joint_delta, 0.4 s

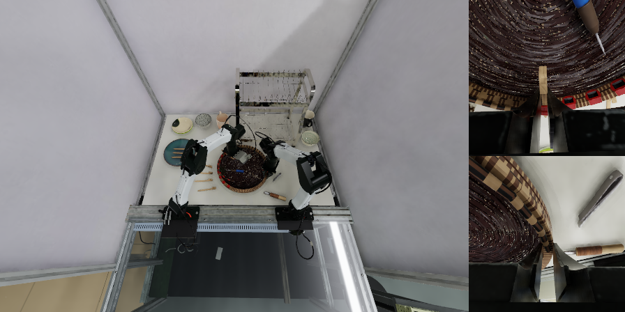R joints 25 97 59 -54 1 52, 214 -175 47, -3 -2 -100, -45 -89 3, 14. L joints -39 131 109 -70 8 92, 350 46 53, -10 -9 -99, -76 65 1, 7. Camera -190 -4 979, 50 2 -87, 1 -100 -2

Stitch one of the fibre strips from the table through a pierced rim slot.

R501504496501505502486 L510503495502485505493
